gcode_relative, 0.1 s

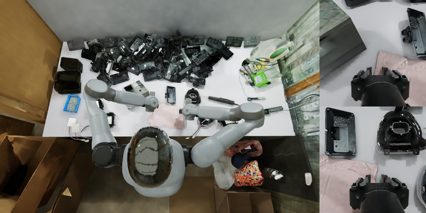R 351 -220 13, 25 -1 -97, -9 -100 -1, 32. L 402 25 13, 25 -3 -97, -10 -100 0, 31. Camera -9 -28 1302, 30 0 -95, 0 -100 0

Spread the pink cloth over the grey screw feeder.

T1 G91 G1 X-0.1 Y-1.7 Z0.4 A-0.3 B-0.1 C-0.1 S0.0
T2 G91 G1 X0.5 Y1.9 Z0.2 A0.2 B-0.1 C0.1 S0.0
